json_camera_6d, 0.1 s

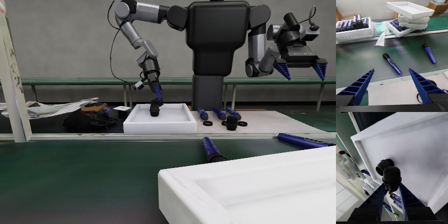R -42 -54 895, 18 91 -37, 13 36 93, 38. L 476 -119 610, -12 78 -61, -99 -4 14, 103. Camera 262, 0 -97 -26
{"right": {"position": [-0.042, -0.054, 0.895], "rotation": [-0.974, 0.219, 0.050, 0.127, 0.355, 0.926], "gripper": 0.038}, "left": {"position": [0.476, -0.119, 0.610], "rotation": [-0.083, -0.621, -0.779, -0.989, -0.044, 0.141], "gripper": 0.103}}

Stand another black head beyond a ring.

{"right": {"position": [-0.037, -0.080, 0.879], "rotation": [-0.967, 0.240, -0.083, 0.027, 0.419, 0.907], "gripper": 0.000}, "left": {"position": [0.476, -0.119, 0.610], "rotation": [-0.083, -0.621, -0.779, -0.989, -0.044, 0.141], "gripper": 0.103}}
